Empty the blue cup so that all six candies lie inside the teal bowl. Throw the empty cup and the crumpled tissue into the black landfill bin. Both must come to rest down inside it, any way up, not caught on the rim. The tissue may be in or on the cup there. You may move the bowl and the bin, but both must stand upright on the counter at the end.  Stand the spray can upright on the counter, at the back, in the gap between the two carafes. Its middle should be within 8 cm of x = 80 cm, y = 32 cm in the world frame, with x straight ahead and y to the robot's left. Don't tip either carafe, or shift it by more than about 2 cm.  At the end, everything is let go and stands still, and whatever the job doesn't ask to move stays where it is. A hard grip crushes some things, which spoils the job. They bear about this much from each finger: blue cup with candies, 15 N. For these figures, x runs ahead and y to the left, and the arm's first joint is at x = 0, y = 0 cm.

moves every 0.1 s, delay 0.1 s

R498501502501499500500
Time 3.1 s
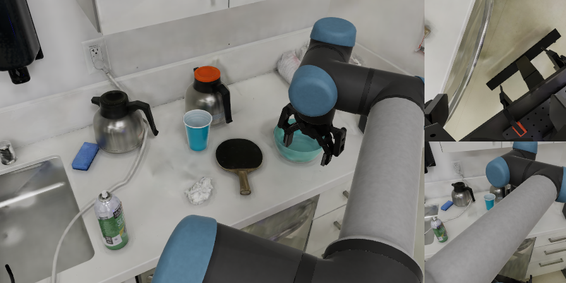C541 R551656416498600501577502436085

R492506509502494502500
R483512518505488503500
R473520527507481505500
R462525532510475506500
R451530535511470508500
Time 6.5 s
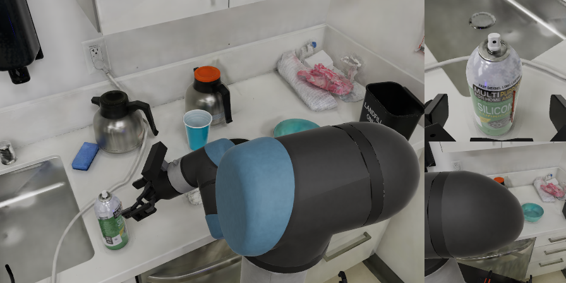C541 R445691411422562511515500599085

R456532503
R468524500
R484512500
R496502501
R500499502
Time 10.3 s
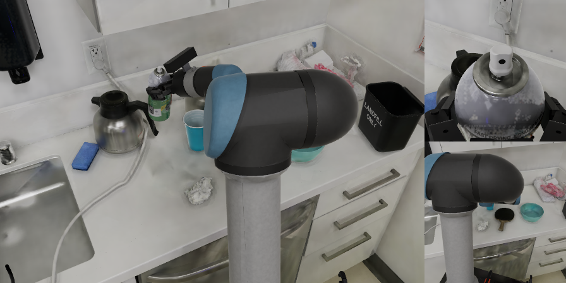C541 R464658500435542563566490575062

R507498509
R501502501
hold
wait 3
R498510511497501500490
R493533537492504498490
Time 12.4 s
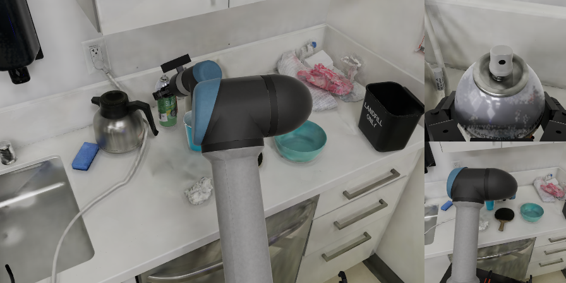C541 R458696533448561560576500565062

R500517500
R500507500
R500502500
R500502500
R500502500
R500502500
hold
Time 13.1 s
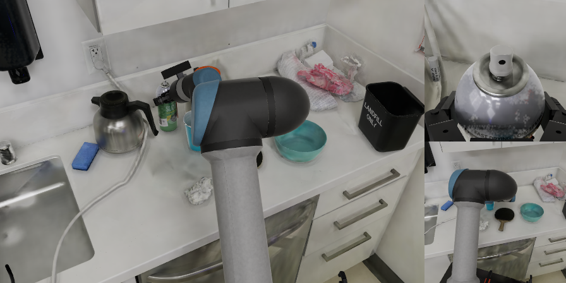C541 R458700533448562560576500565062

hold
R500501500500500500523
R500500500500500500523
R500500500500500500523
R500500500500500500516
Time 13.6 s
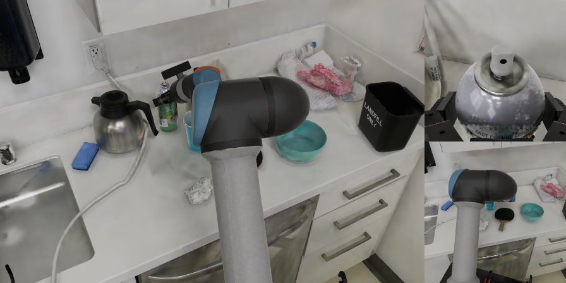C541 R458700533448562560576500565082

hold
hold
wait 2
R503496494497502500500
R511485479491507499500
R521472457484514498500
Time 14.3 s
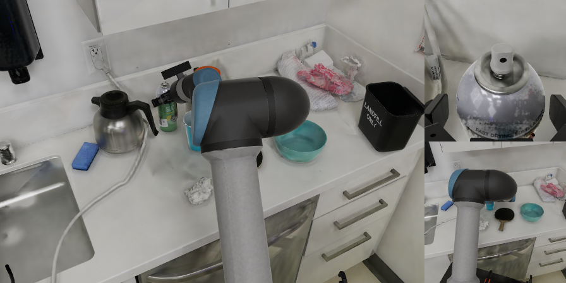C541 R459699531450564558577502563085

R531463435479519497500
R535464423478521496500
R534470424481519495500
R524480445488513496500
R512490473495506498500
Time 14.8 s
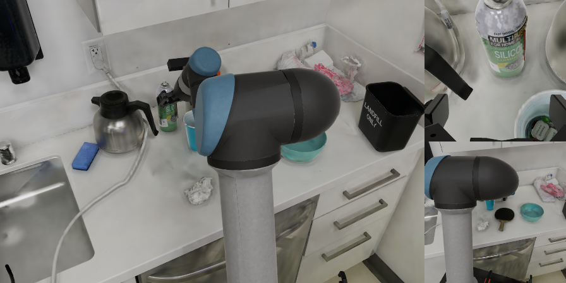C541 R473686500471583548593512536085

R503496493
R500498499
hold
hold
R501498499
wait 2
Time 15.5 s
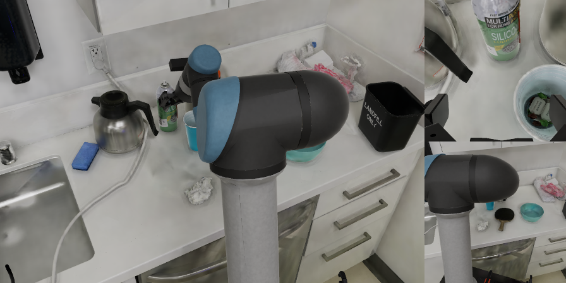C541 R474686499471584547593512535085

R504507487496502499500
R514524452487508496500
R527544408476516491500
R538553377471520486500
R540547377473519484500
R532532409481513488500
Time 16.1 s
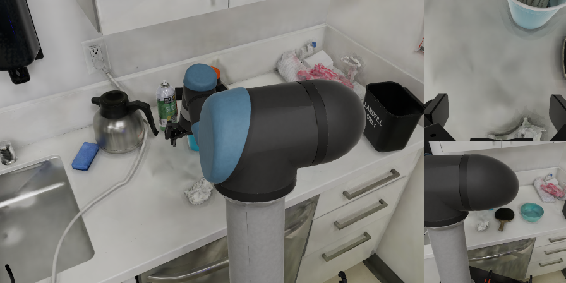C541 R488704457495598518600503509085

R516514456491506494500
R504504489
hold
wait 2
R499506502499503500500
R498521505496510501500
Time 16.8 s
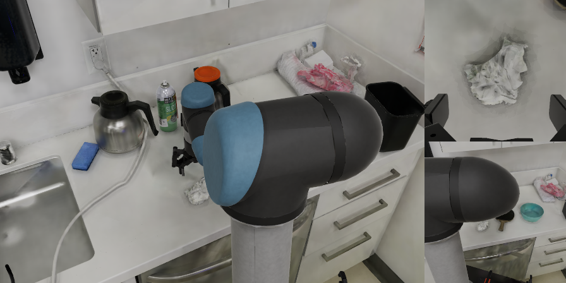C541 R490707450499599513600500503085

R497540509492519501500
R497554510490525502500
R497554509490525501500
R499540505493518501500
R499520503496509500500
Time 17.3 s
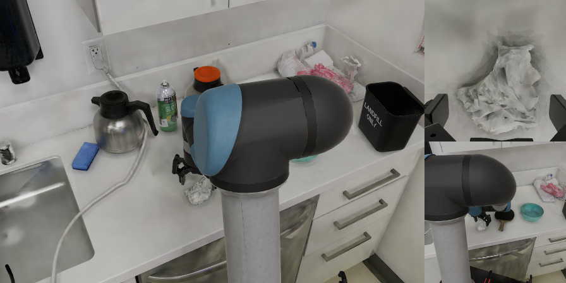C541 R489727453500600501596500472085

R501506501
R500502501
R501502501
hold
hold
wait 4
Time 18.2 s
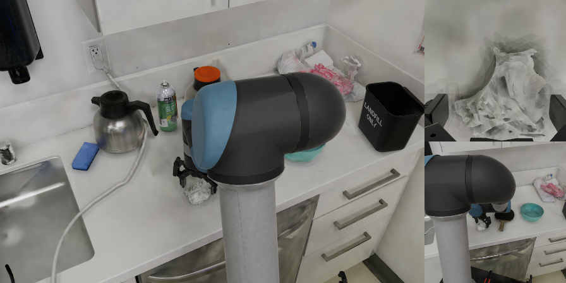C541 R489728453500600500596500471085

R500500500500500500460
R500500500500500500460
R500500500500500500460
R500500500500500500460
R500500499500500500460
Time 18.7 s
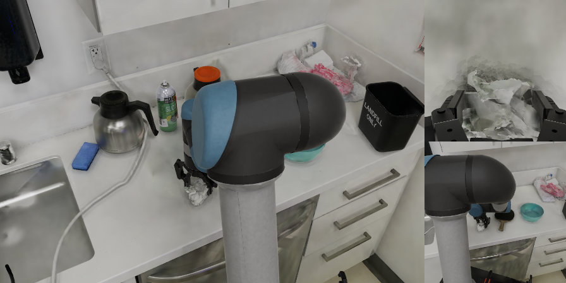C541 R489727454500600500596500471046

R500500499500500500460
R500501498500500500464
R500501498500500500465
R500501498500500500465
hold
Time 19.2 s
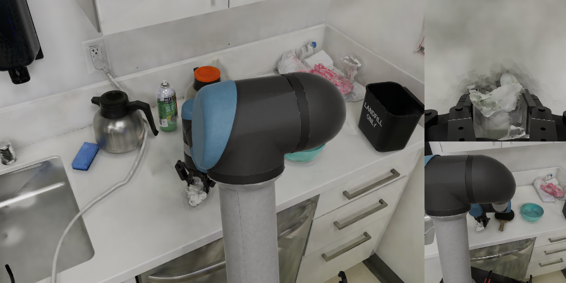C541 R489727454500600500596500471035

R500494498
R500488498
R500484498
R499483499
R499487500
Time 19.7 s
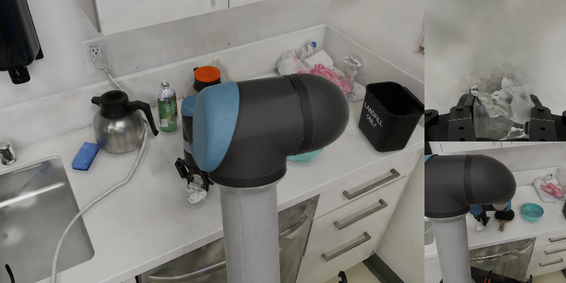C541 R489723453500600500596500471034

R499492500
R499496500
R499497500
R499497500
R499497500
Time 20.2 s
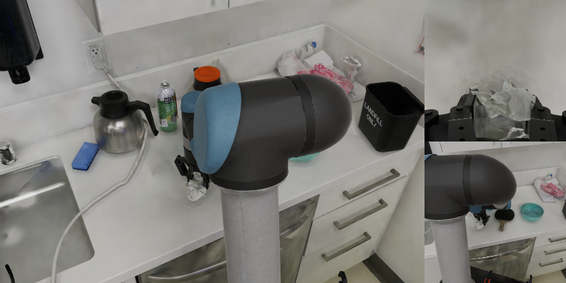C541 R489722453500600500596500471034

R500498500
hold
hold
hold
hold
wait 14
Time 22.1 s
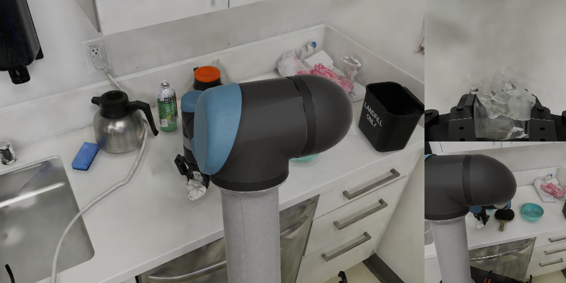C541 R489721453500600500596500471033

hold
hold
hold
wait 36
R504498507501500500490
R516493526504501501490
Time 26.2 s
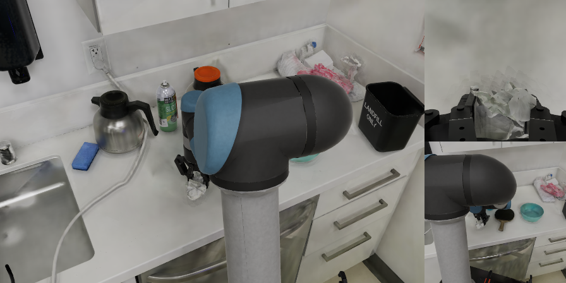C541 R489721454500600500596500471033

R536485555508502503490
R562477581512504503490
R588469599515504503490
R616461606518505501490
R582474569512503500490
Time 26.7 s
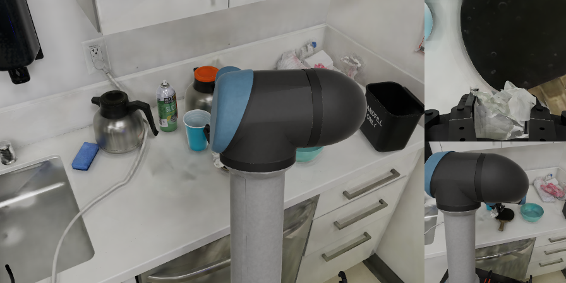C541 R519709489496598520594510467033

R598470565513504498490
R625463565515505495490
R614468557514504496490
R621467542513504494490
R637461533513504491490
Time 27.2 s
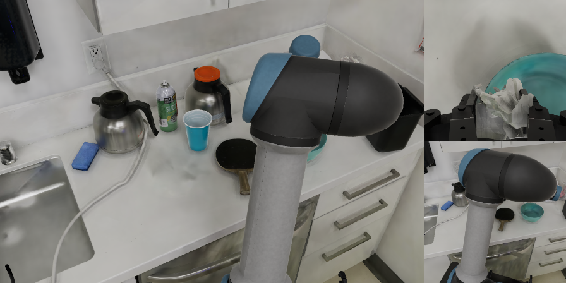C541 R572692516505590542592512464031

R622465528511505492490
R617468514510504491490
R619467504510504490490
R605471503508504491490
R585477495506504492490
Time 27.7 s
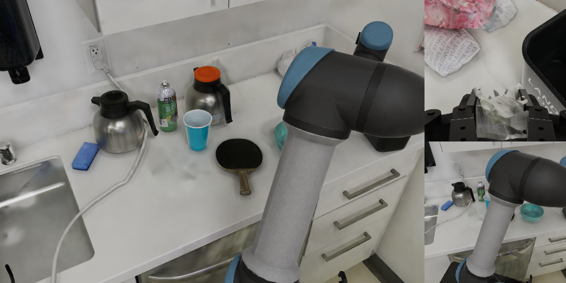C541 R625675522521580556591504459030

R571482493504503493490
R572481491504503493490
R532494496501501497490
R509502499
R501504501
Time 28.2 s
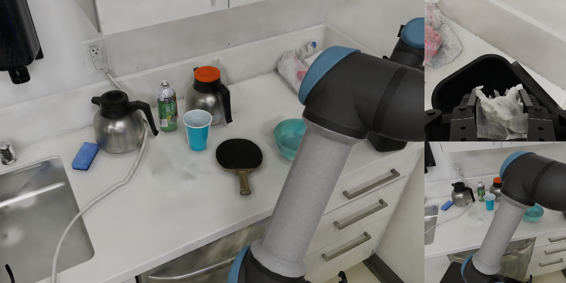C541 R644669520528576558590500457030

R501504501
R501504501
R501503501
hold
hold
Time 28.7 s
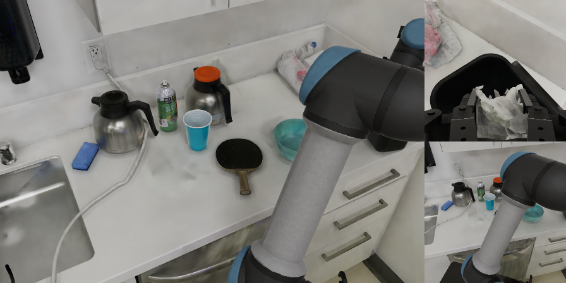C541 R644670520528576558590500457030

hold
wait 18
R500500500500500500540
R500500500500500500540
R500500500500500500540
R500500500500500500540
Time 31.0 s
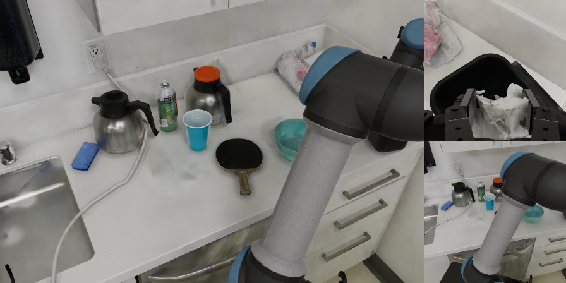C541 R644670520528577558590500457052

R500500500500500500533
R500500499500500500520
R500500499500500500507
hold
hold
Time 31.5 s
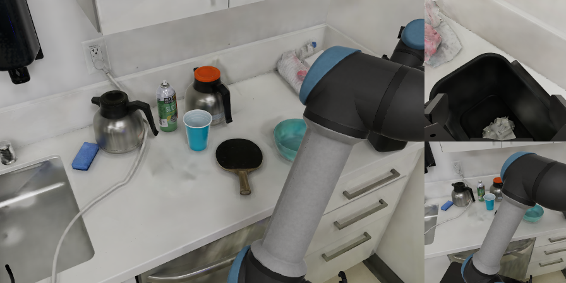C541 R644670520528577558590500457085

hold
hold
hold
hold
hold
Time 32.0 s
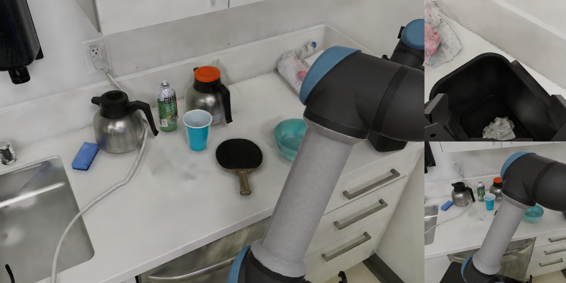C541 R644670520528577558590500457085

hold
hold
hold
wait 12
R489505505501497500500
R458518515502489501500
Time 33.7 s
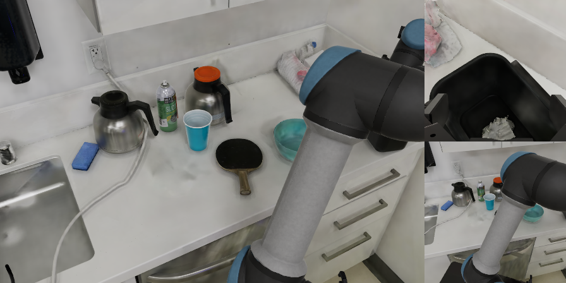C541 R642671521527576559591500459085

R412537527504477502500
R365554531506465503500
R399541520505474502500
R380544510506470502500
R352548496508464502500
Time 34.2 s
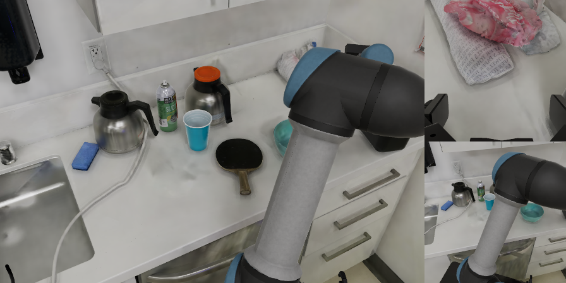C541 R602684529502571570600504493085

R367544495507468502500
R365537478508468502500
R356535459510465503500
R372532461508469503500
R389523452509472503500
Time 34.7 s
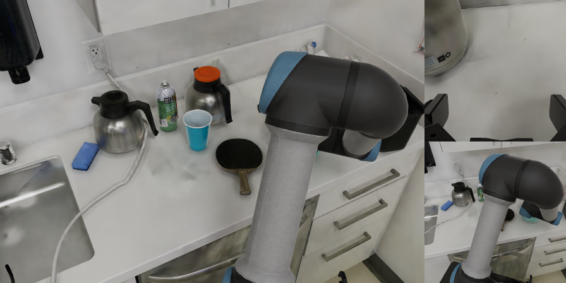C541 R533702517457559568586504550085

R398518446509473503500
R410517450507477503500
R437511459505483503500
R461508472503490502500
R467507477503491501500
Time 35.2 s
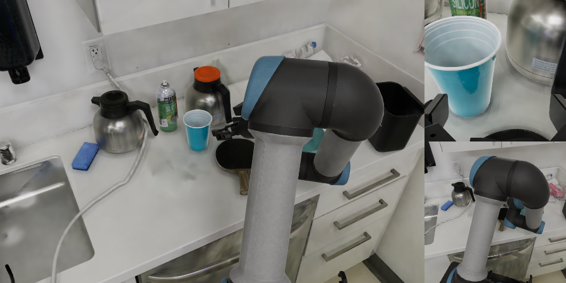C541 R500706497435550558567500574085

R491504494
R498504500
R499504500
R499504500
R499504499
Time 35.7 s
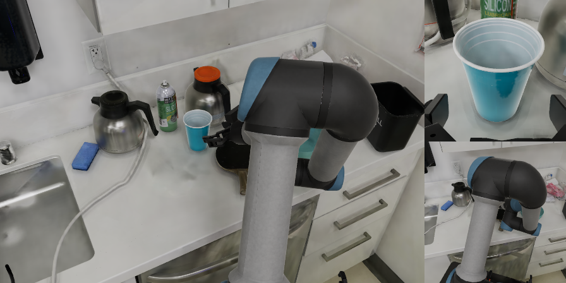C541 R499707496435550558566499575085

R499503500
hold
hold
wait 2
R488511513
R463533536
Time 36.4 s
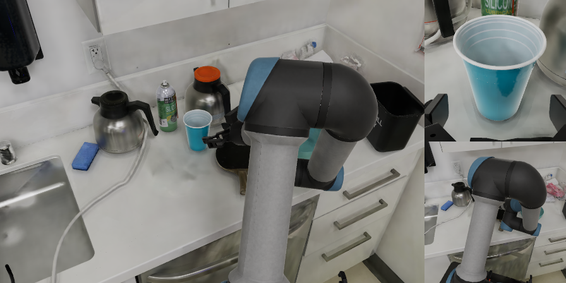C541 R498708497435550557566500575085

R451543544
R466530528
R489509508
hold
hold
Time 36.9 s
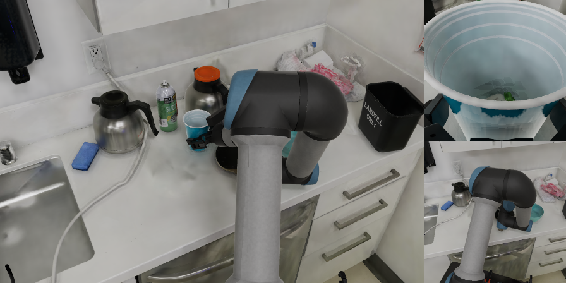C541 R485719508435550557566500575085

hold
R500498500500500500490
R500498500500500500490
R500499500500500500491
hold
R500494500
R500488500
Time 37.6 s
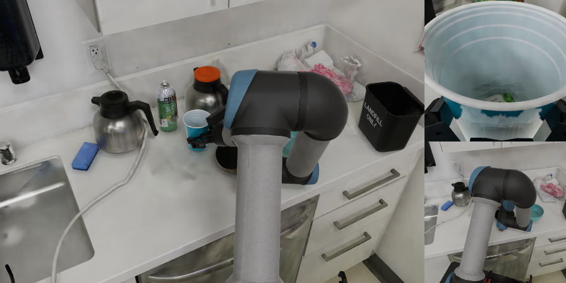C541 R485719508435550557566500575075

R500483500
R500483500
R500488500
R500494500
hold
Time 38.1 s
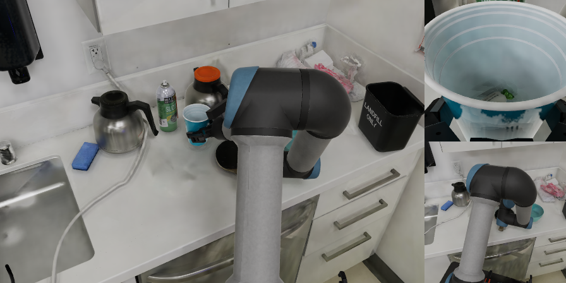C541 R485713508435550557566500575075

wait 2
R502499500499501501500
R506498501498503503500
R512496501496506506500
R518494502494508509500
R524493501492511512500
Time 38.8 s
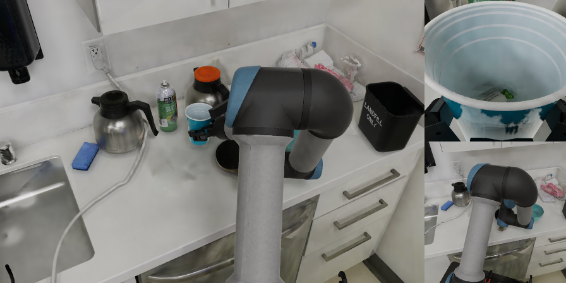C541 R489712508435549559570507571075

R529491501490513514500
R533490501489515516500
R536488501488515518500
R539488500487516521500
R541487498486517522500
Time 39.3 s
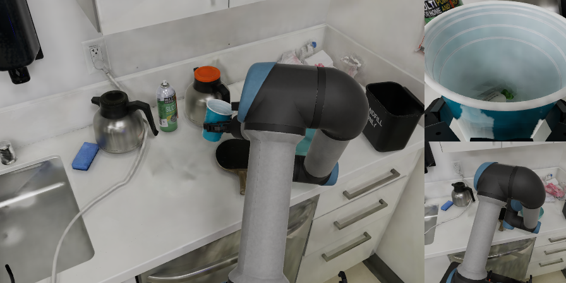C541 R503708508437543565578538550075

R542487497486517523500
R541487495486517523500
R541487494487516523500
R539487493487516523500
R538487493488515522500
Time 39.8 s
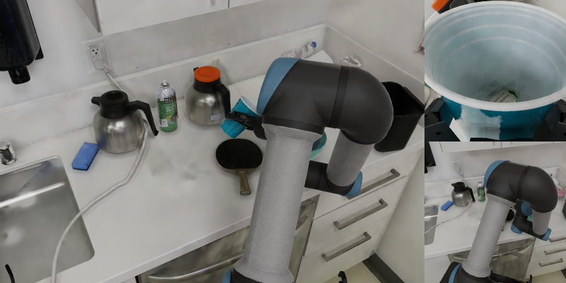C541 R522702506441536572567572518075

R535488492489514522500
R532489492490512520500
R528491492491510518500
R524492493492509516500
R519493494494507513500
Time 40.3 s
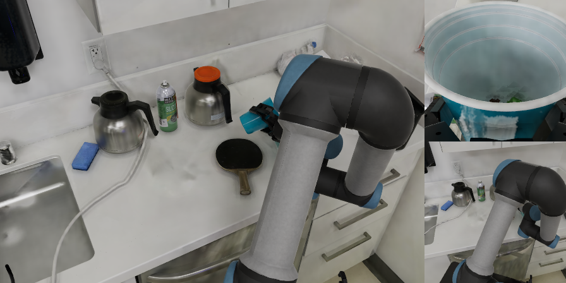C541 R535698503444531577542590494075

R515494495496506510500
R509496497498503506500
R505498499
hold
hold
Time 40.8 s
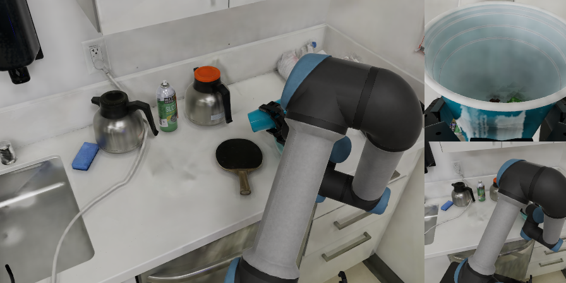C541 R539696501446529579533594488075

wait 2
R502499501497502506500
R503497502495504512500
R505495503493505518500
R505496504493505518500
R506496504492505518500
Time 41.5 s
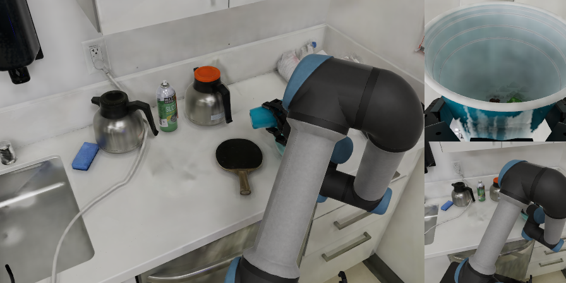C541 R541694502445525580515597480075

R506497503491505517500
R507497503490505516500
R507497503490504516500
R508497503490504516500
R509495503490504517500
